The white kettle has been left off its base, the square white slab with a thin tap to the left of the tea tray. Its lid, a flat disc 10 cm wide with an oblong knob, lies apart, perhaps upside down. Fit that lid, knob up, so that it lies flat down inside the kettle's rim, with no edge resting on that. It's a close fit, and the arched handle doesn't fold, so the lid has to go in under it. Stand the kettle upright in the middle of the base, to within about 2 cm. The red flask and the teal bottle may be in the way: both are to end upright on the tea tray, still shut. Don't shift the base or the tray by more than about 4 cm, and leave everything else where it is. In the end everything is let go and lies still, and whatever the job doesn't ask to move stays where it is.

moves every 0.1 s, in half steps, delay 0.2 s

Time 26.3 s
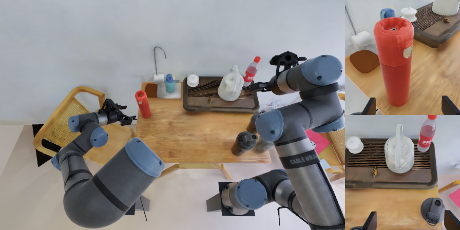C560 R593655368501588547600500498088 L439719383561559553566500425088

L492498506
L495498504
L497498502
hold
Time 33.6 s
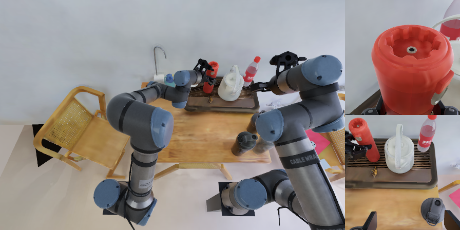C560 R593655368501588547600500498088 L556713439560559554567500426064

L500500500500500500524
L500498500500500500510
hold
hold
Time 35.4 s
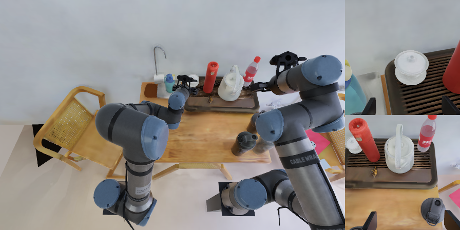C560 R593655368501588547600500498088 L517724428518562576598499478088

L408548485500444503500
L444530490498466501500
L470518493498482501500
L485510497498492501500
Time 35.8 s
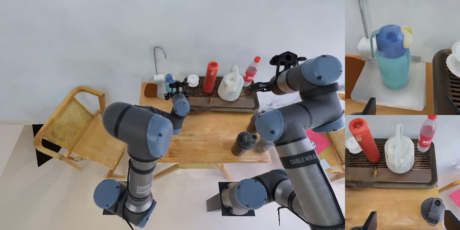C560 R593655368501588547600500498088 L501732426490563577599499513088

L493506498
L496504498
hold
hold
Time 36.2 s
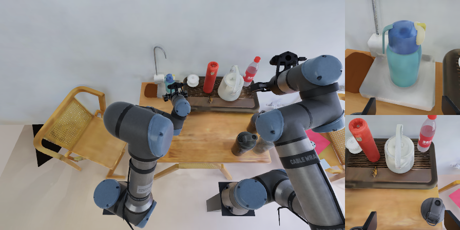C560 R593655368501588547600500498088 L497734426484563576598500520088

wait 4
L501506512502494499500
L503510520502486499500
L503524546502470499500
L503536569500456500500
L493540586500454500500
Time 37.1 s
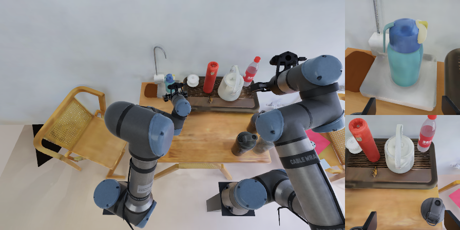C560 R593655368501588547600500498088 L497735426482563575597500523088

L486540597500458500500
L474534601501470502500
L466528600501480502500
L465520585501488502500
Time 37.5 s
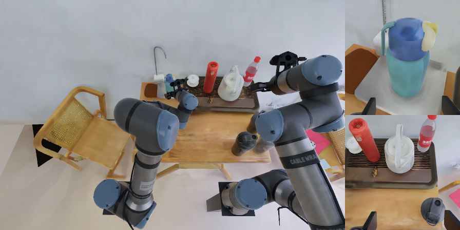C560 R593655368501588547600500498088 L497740436470563571592500539088

L468514570500494500500
L477508548500496500460
L485504529500498500460
L492500516500500500460
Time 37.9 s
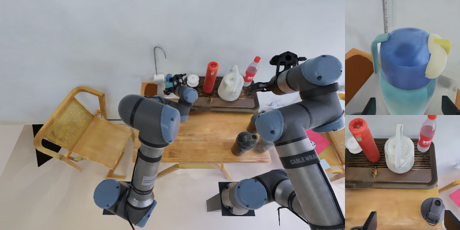C560 R593655368501588547600500498088 L493743446465563569589500545088

L496500508
L498498504500500500460
L500498503502500499460
L500484503502500499460
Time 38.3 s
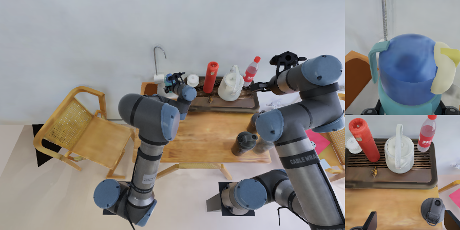C560 R593655368501588547600500498088 L492743448465563569589501545065

L500472503502500499460
L504446499
L506422495
L522410486
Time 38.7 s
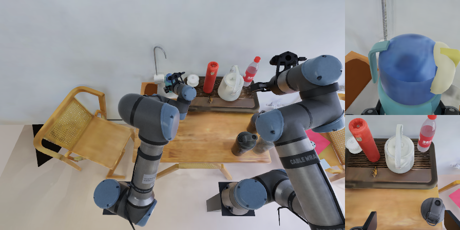C560 R593655368501588547600500498088 L491743449465563569589500545065

L536406475
L539420472
L539434472
L527456479
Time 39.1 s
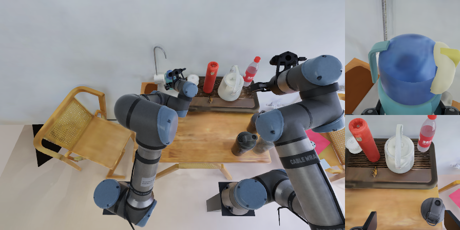C560 R593655368501588547600500498088 L493733448465563569589500545065

L517472487
L511482491
L506488495
L503492498
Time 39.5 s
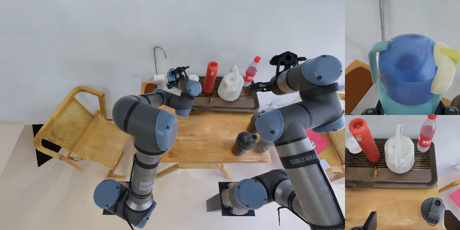C560 R593655368501588547600500498088 L497728445465563569589500545065

L502494499
L500496500
hold
hold
